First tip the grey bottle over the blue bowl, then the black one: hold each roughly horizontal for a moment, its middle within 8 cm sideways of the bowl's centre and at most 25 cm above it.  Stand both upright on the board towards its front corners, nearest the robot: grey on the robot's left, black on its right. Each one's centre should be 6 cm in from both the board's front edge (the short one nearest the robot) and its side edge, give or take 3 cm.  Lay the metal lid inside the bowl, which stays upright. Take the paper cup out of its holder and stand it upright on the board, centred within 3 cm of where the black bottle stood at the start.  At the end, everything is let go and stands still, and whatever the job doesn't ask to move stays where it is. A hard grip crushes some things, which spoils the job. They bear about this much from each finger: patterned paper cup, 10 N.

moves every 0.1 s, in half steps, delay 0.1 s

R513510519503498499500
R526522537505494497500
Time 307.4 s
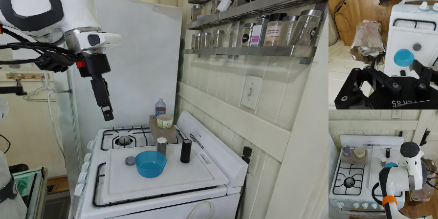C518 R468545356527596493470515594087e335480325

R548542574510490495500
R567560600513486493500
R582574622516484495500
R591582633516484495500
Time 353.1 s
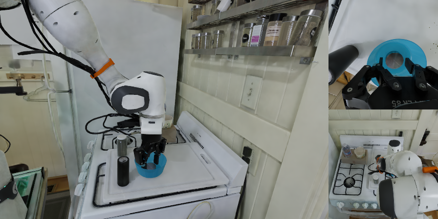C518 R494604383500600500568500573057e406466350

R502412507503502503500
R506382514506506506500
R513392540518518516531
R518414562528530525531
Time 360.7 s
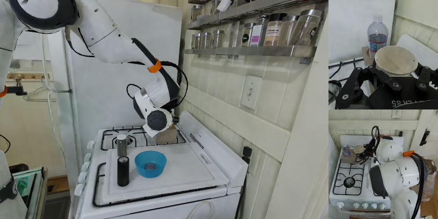C518 R509581461512533594599498488082e424477365

R480400492496498505500
R476424490496498507500
R474446488496498507500
R474472488496498507500
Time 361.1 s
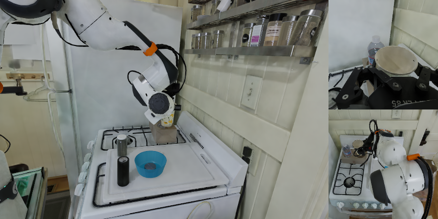C518 R510566462513532594599497487082e418473362

R474490488496498507500
R474498490496498507500
R476500490496498507500
R476498490496498507500
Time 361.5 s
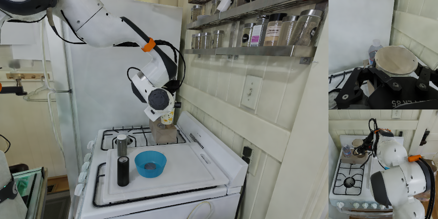C518 R510564462513533594599498487082e416472361

R480496492
R485494493
R491496495
R496498499
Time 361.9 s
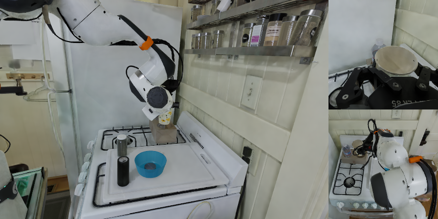C518 R507564461511535593599500488082e414471360

hold
R504502501
R504504501
R504502501
R504502501
R504502501
R504502501
R504502501
R504502501
R504502501
R504502501
R504502501
R504502501
R504502501
R504502501
R503500503
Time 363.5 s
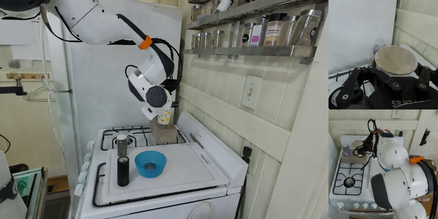C518 R507564460511535593599501488082e414470360

R503500503
R504498501
hold
hold
hold
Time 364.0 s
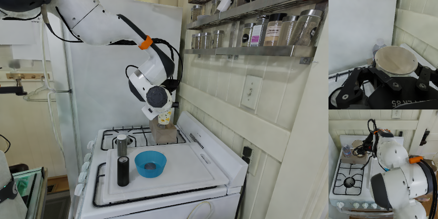C518 R507564460511535593599501488082e414471360

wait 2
R511500476
R521498452
R540496412
R549494383504502501500
R552496365506502502500
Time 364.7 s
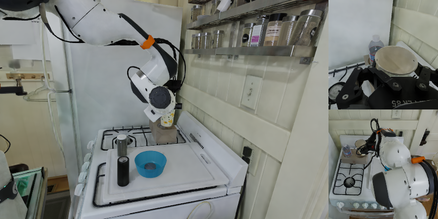C518 R512564453512536592599499488082e415471358

R547500360505502504500
R542510362505502504500
R539518366
R538528371
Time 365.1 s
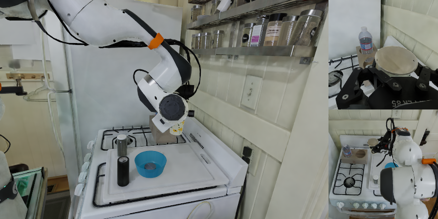C518 R522565431515536592599499485082e418471353

R541532374504500501500
R538546397
R534556418
R520560456504496499500
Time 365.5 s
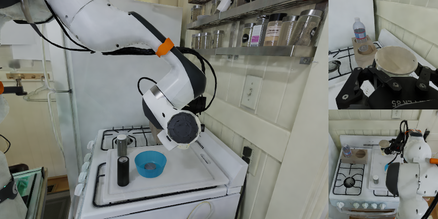C518 R529571411517536592598501482082e423473349

R510560482505494497500
R503548499505494497500
R501536504505496497500
R503526505506498495500
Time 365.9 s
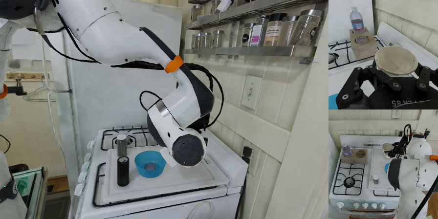C518 R530581406515537592599502483082e430477349

R503520505508498496500
R503520503508498496505
R503520499508500496505
R504518495508500496500
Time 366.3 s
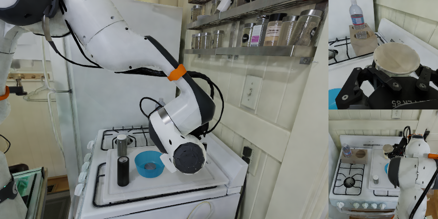C518 R530587406514538591599502484085e433480350

R503516490510500495500
R504504495510500495500
R503496497510500495500
R504490501508502496500
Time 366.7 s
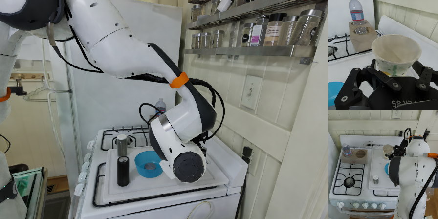C518 R530591405514538592599502485087e435481350

R505486506508502496500
R503484505508502496500
R503484505508502496500
R501488504508500496500
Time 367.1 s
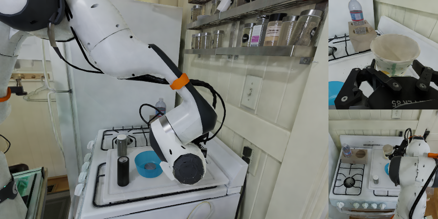C518 R530591405514537592599501484087e436482350

R499492502
R498496499
hold
hold
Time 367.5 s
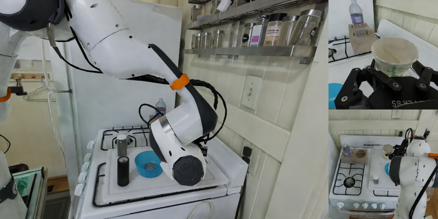C518 R531589405515534593599500484087e436482349

R497502501
R497502501
hold
hold
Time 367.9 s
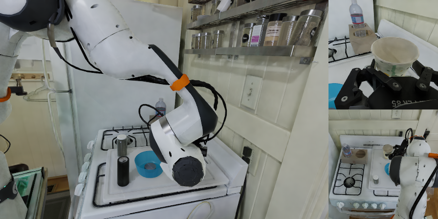C518 R531589405515534593599500484087e436482349

hold
R492500500
R484500499
R479498485
R478494470
R478486449
R477480432
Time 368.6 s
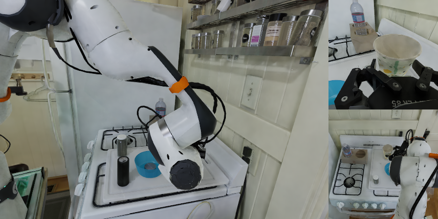C518 R529591404515534593599501484087e436482348

R473454418
R471432411
R471416424
R471410437
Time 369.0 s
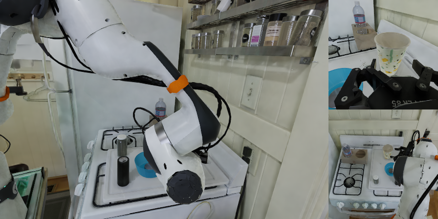C518 R528587392516532593599499483087e434480344

R471424458496498505500
R473440473496498507500
R475464486496498507500
R477480493496498507500
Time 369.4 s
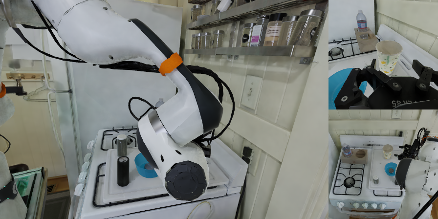C518 R527576385516532593599497484087e428475341

R478490495498498508500
R481494494498500508500
R483494495498500508500
R485492493496500507500
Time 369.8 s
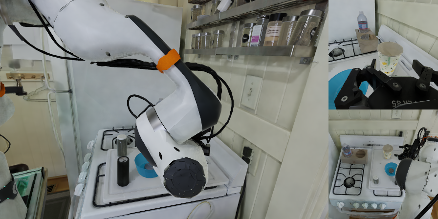C518 R526575385516532593599498484087e427474341

R487492494496500505500
R490492497
R494496500
R497500503
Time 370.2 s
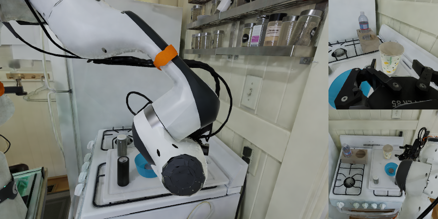C518 R525574384515534593599500484087e425473341

R501504504
R503506503
R504506501
R505506497
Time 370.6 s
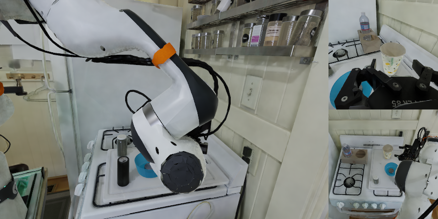C518 R524574385515534593599501484087e424473341

R505506497
R505504497
R504504499
R504502501
